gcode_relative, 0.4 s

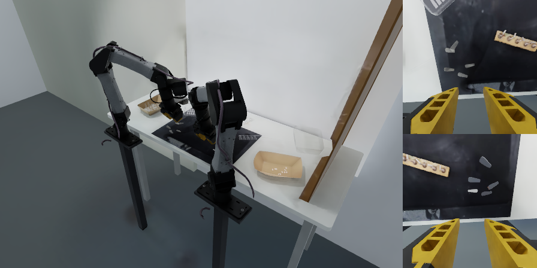R 169 -100 88, 23 -2 -97, 0 -100 2, 39. L 188 133 92, 23 2 -97, 0 -100 -2, 40. Camera -539 -682 777, 61 54 -58, 66 -75 -1

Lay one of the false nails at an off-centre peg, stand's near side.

T1 G91 G1 X41.6 Y-3.5 Z-18.7 A0.1 B5.0 C-2.6 S39.1
T2 G91 G1 X-1.2 Y12.2 Z-18.6 A0.5 B4.7 C-6.2 S39.3
